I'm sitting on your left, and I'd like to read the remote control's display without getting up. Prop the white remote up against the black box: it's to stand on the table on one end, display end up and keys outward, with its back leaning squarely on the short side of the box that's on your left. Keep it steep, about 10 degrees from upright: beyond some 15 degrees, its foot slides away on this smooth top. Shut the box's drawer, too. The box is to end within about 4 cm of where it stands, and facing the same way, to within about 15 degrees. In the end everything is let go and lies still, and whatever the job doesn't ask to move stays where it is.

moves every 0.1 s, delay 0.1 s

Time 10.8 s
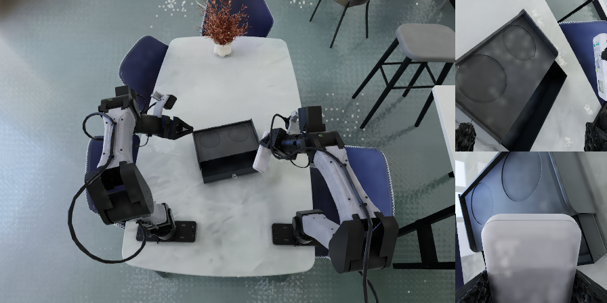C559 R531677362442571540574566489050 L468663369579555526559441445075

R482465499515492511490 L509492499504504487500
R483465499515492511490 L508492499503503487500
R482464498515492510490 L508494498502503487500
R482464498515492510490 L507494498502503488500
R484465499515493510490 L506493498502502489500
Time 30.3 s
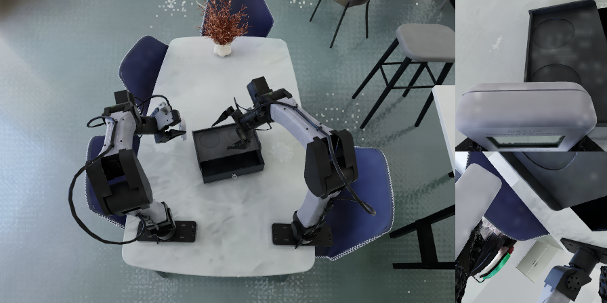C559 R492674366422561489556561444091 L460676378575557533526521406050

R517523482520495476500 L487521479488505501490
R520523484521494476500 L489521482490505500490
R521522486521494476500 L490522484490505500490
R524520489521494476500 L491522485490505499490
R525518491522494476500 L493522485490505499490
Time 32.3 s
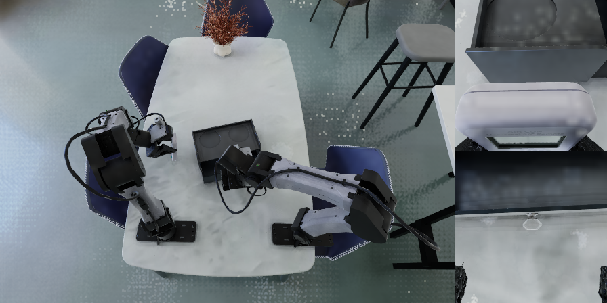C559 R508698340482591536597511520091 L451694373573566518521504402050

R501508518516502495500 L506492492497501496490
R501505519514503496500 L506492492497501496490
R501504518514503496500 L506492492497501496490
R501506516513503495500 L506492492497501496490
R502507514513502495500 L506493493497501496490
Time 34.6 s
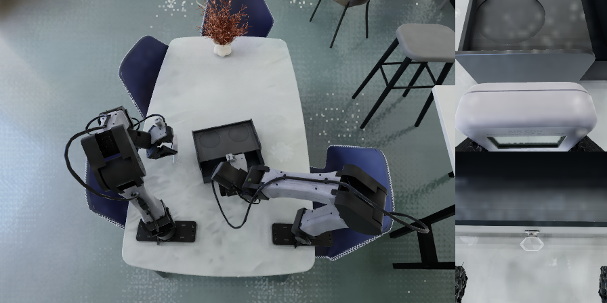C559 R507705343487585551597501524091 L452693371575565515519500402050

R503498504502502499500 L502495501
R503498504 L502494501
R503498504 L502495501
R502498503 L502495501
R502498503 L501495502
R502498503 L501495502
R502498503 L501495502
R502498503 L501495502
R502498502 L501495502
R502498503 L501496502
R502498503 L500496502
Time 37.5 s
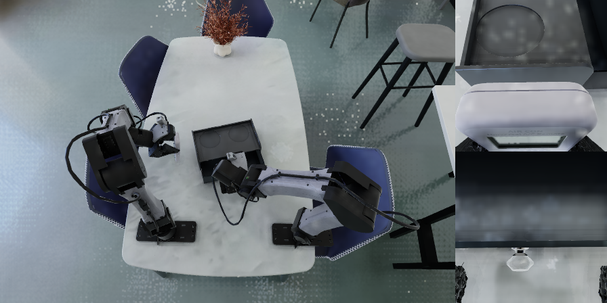C559 R508708348491585552598498521091 L455691372576564515518501402050

R487505526500497503500 L515509506
R484501529500497503500 L514509507499497499490
R480495530501497504500 L513509506500497499490
R478490528502497506500 L510508506
R480489525502497506500 L511508506
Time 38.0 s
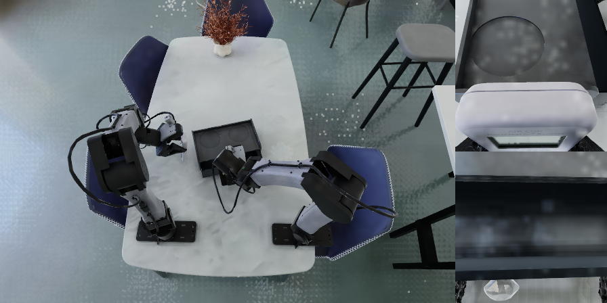C559 R508713357494586551598495521091 L461692373576563514518500402050

R482490521501497506500 L512508507
R483491517501498506500 L510507506
R484491515501498506500 L507507505
R484492514501498505500 L504507505
R484492515501499505500 L505508504
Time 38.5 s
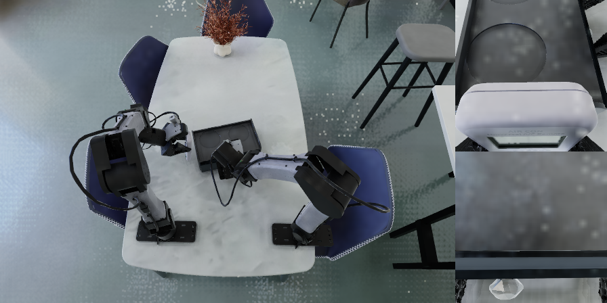C559 R506713362492586551597495522091 L464693374576563514519499402050

R485492513501499506500 L506508504
R487491510501499506500 L506508504
R488491508501499506500 L506508504
R488491507501499505500 L505509504
R488491507501499505500 L504507504
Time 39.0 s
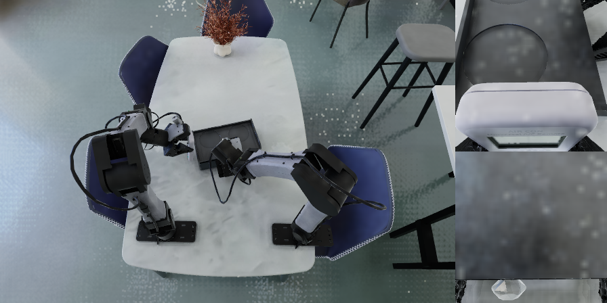C559 R505713364492586551597495523091 L466695374576563514519499402050

R488491507501499505500 L502506504
R488492507501499505500 L502505504
R488492507501499505500 L502505503
R488492507501499505500 L502505503
R489492507501499505500 L501505502
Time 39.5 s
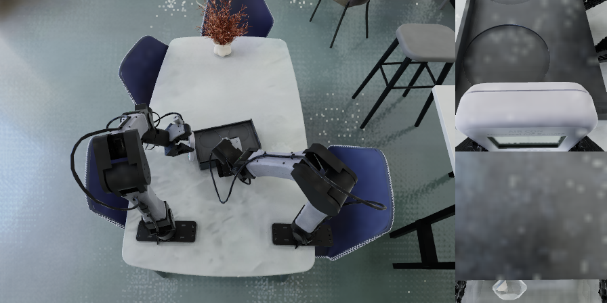C559 R505713364492586551597495523091 L467695374576563514519499402050

R488492507501499505500 L501505502
R490493506501499505500 L501505502
R491494505501499504500 L501505502
R491494505501499504500 L501505502
R491494505501500504500 L501505502
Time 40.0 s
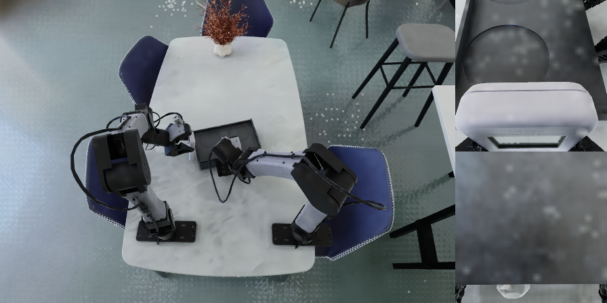C559 R505712364491585551597496523091 L467695374576563515519499402050

R491494505501500504500 L501504502
R491494505501500504500 L501502502
R491494505501500504500 L500501502
R491494505501499504500
R492494504501500504500
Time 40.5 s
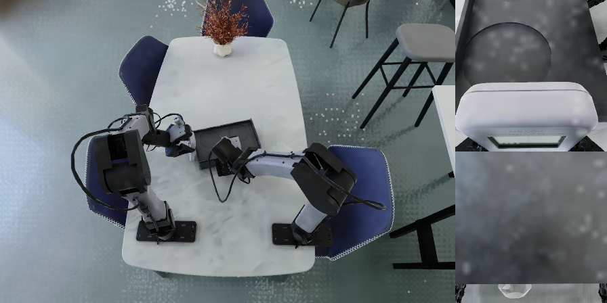C559 R504712365491585551597497523091 L467697375576563516520500402050

R495496503501500503500
R496496503
R496496503
R496497503
R496496503
R496496503
R496497503
R496497503
R496496503
R496497503
R496497503
R496497503 L501501500
R496497503 L502502500
R496496503 L502502501
R497497503 L503503501
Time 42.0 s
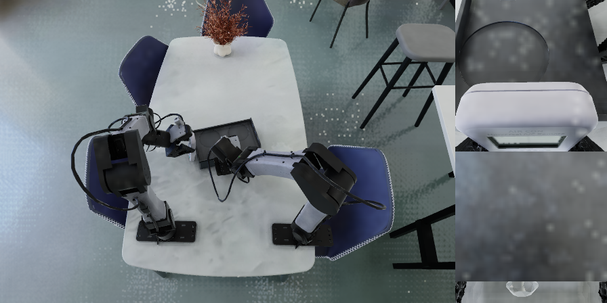C559 R503712365489585551597498524091 L467697375576563516520500402050

R497497502 L503502502
R498498502 L503502501
R499498501 L502501501
R499498501 L502501501
L502501501
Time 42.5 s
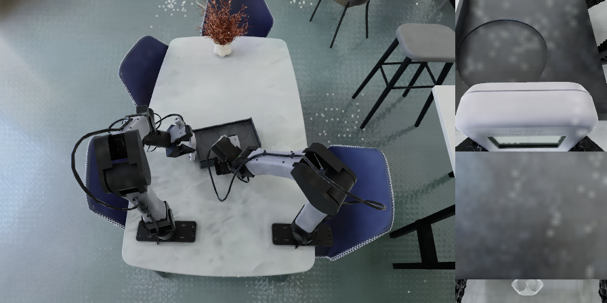C559 R502711365488585552597499524091 L467697375576563516521500402050

L502500501
L502501501
L502501501
R499499501 L502500501
L502500501
L502501501
L502501501
L502500501
L502501501
L502501500
R501498495 L502501500
R502496490
R503497491 L502500501500500500525
R504497492 L502500501500500500525
R505498492 L501501501500500500517
R505498492
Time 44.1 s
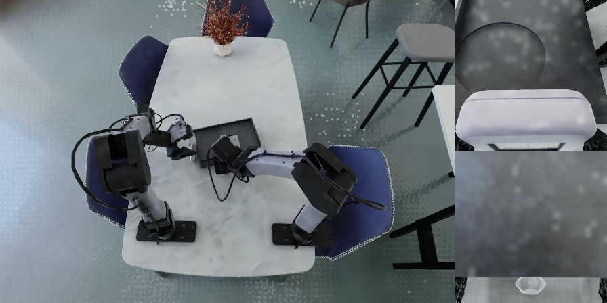C559 R502711366488584552597500523091 L468697375576562516520500402074

R505498492
R505498492 L499502500
R509491482 L491499498
R513484473 L483496496
R528481472 L479493494
R544486476497501494500 L476490494
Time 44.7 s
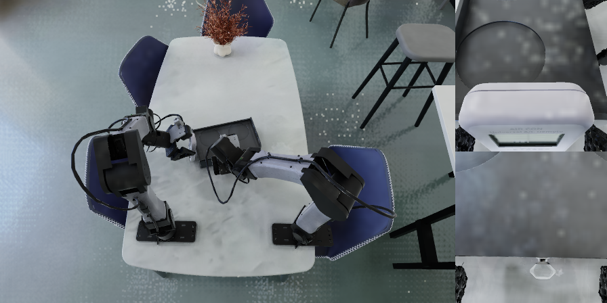C559 R500705363482582554597505525091 L466697375576562517521500402074

R554492479496502491500 L479489494
R558495484495501490500 L479488491498503501500
R558497486494499490500 L479487489497503501500
R557498487494498490500 L478486489496503500500
R543505485493496490500 L484491489496503500500
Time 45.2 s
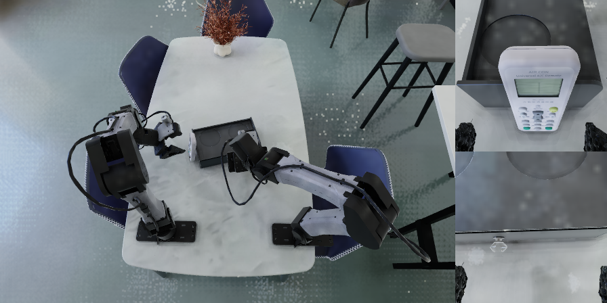C559 R517692361483579559598506519091 L457690374576562521523505403074

R540506484492495490500 L487495488495504500500
R542506484491494491500 L488497488494504500500
R548501485492495492500 L485495490494503500500
R536503484492494493500 L487497491494502500500
R530504482492493493500 L492501491493503500500
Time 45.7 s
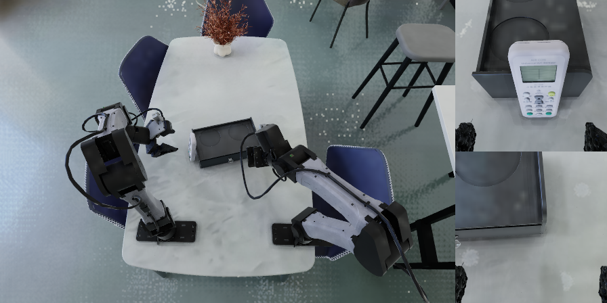C559 R531687362487580559598504517091 L452686373576561521522506403074

R527505483491492494500 L496505491493503500500
R528501486492494495500 L496506493493503501500
R523498487494494497500 L496506494494502501500
R514498488494492497500 L496506494494502501500
R510499488495493498500 L496506495494502501500
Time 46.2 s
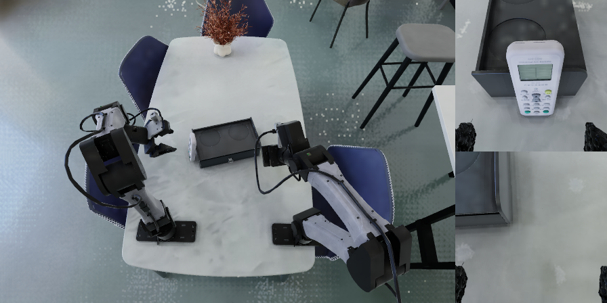C559 R543685361489582557599501517091 L452685372577561520521505402074

R508499488495493498500 L496506495494502501500
R508499489495494499500 L496506495494502501500
R507499489495495499500 L496506494494502501500
R506499490496495499500 L496506495494502501500
R505500489496495499500 L496506495495502502500
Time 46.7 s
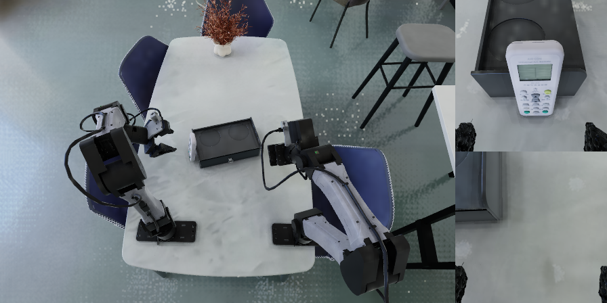C559 R547683360489583555598500519091 L452685372577561519521504402074

R505500490496495499500 L496505495495501502500
R503501490496496500500 L496505495496501502500
R500502490496496500500 L496505495496501502500
R498503490496496500500 L496505495496501502500
R498503490496496500500 L496505495496501502500
